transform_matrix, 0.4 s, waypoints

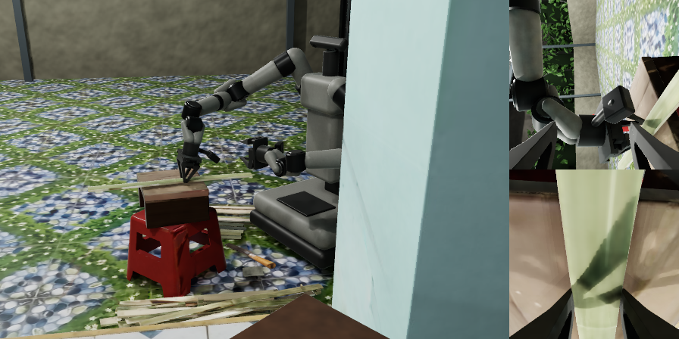R 571 -83 387, 23 -7 -97, 20 98 -2, 34. L 401 36 495, 20 -98 -8, 2 8 -100, 56. Camera 1286 1455 1032, -52 -78 -34, -84 55 0
right matrix: -0.952 0.199 0.232 0.571 0.188 0.980 -0.069 -0.083 -0.241 -0.022 -0.970 0.387; gripper: 0.034
left matrix: -0.980 0.017 0.198 0.401 -0.196 0.081 -0.977 0.036 -0.033 -0.997 -0.076 0.495; gripper: 0.056

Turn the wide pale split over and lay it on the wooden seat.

right matrix: -0.952 0.201 0.230 0.571 0.192 0.979 -0.062 -0.082 -0.238 -0.015 -0.971 0.384; gripper: 0.000
left matrix: -0.980 0.018 0.199 0.401 -0.197 0.081 -0.977 0.036 -0.033 -0.997 -0.075 0.495
